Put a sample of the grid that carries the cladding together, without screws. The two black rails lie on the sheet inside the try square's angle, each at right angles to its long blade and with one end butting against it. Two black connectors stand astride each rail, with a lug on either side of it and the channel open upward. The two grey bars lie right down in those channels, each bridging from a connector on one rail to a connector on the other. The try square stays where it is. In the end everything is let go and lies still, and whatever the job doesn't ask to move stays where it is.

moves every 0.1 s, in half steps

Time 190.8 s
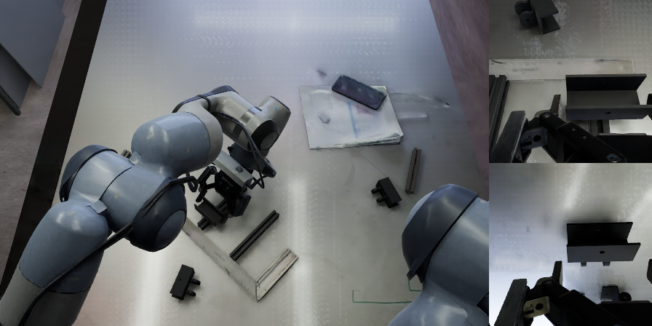C559 R622766349486585551404500473088e569618288 L474770373447565445427499569088e450661332

R499514508
R497516510
R493518513 L504494500
R494518517 L506486501
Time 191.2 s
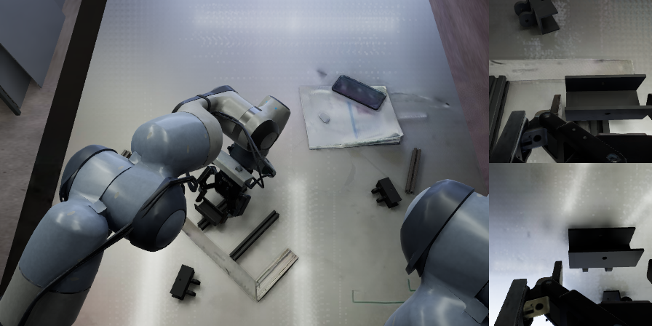C559 R623768349486585550404499473088e570619290 L474770373447565445427500569088e450661332

R494516517 L509468505
R494516517 L513448509
R496516517 L517422512
R496516517 L520402516
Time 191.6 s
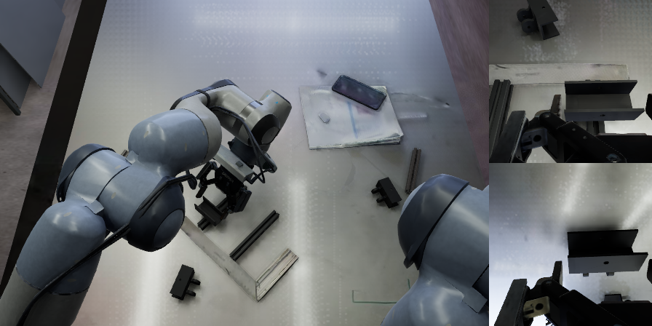C559 R622770350485586550403498474087e570620294 L475764374447565445428500569088e449659331

R493516515 L508400519502494498500
R493516515 L494408521504492496500
R493516515 L456426521509484493500
R493514515 L423442518511476491500
